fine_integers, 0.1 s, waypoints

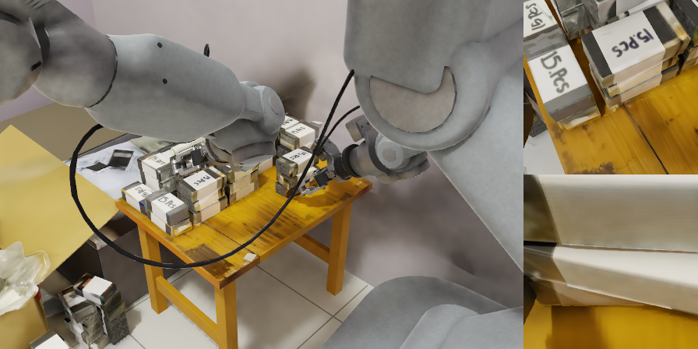R 321 -206 14, 74 -3 -67, -3 -100 1, 89. L 352 47 167, 61 -33 -72, -47 -88 0, 100. Camera -244 595 679, 54 -64 -55, -76 -65 0
32102,-20634,1425,28509,-454,12715,8948,35187,4700,16664,26686,-6743,10823,10040

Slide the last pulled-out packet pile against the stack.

32653,-19664,1448,28522,-550,12711,8370,35253,4653,16635,26709,-6766,10785,10040
